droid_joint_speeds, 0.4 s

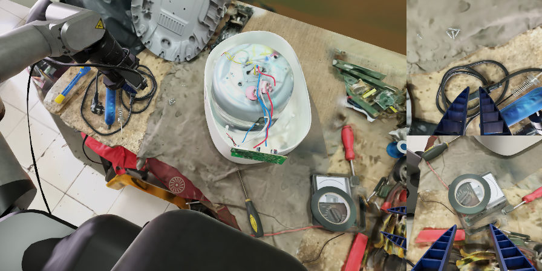R joints 49 -126 -13 -75 8 -72 -36, 309 -416 133, 5 57 -82, 100 -9 0, 54. L joints -81 82 -90 -73 -60 -65 12, 425 366 57, 4 -23 -97, -97 23 -10, 16. Camera 134 4 769, 30 13 -95, 39 -92 0

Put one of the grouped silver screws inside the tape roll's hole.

[0.00, 0.00, 0.00, 0.00, 0.00, 0.00, 0.00, 0.46, 0.19, 0.04, 0.22, -0.33, -0.05, 0.33, -1.23, 0.86]
